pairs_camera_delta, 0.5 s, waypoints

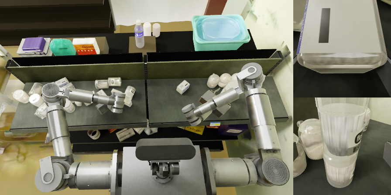R 464 -21 1066, 71 -49 50, 68 64 -35, 78. L -276 14 1183, -42 -17 89, 78 -57 26, 51. Camera 1086, -2 -45 -89

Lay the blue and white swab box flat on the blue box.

R: position x=+0 y=+0 z=+2 rotation rx=+0.0 ry=+0.1 rz=+0.0 grip=+1 | L: position x=+8 y=-29 z=-52 rotation rx=+0.1 ry=+0.9 rz=+2.2 grip=-5
